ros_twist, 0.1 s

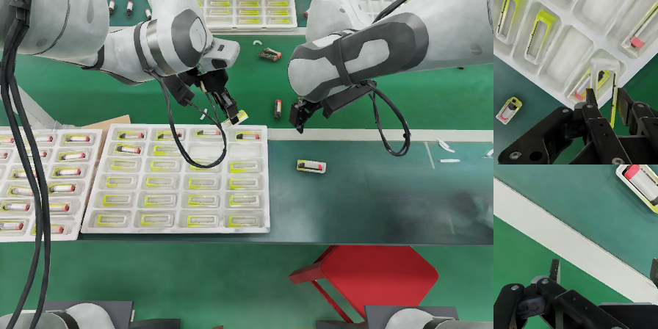R 519 -170 71, -13 -8 -99, -55 84 1, 87. L 525 52 91, -19 -32 -93, 81 48 -33, 26. Camera 71 1 714, 45 1 -89, 2 -100 0

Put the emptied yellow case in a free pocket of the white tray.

right_twist: {linear: {x: -0.057, y: -0.002, z: -0.014}, angular: {x: -0.28, y: 0.55, z: -0.43}}
right_gripper: {position: 0.088}
left_twist: {linear: {x: -0.044, y: 0.063, z: -0.008}, angular: {x: 0.21, y: -0.24, z: -0.39}}
left_gripper: {position: 0.000}
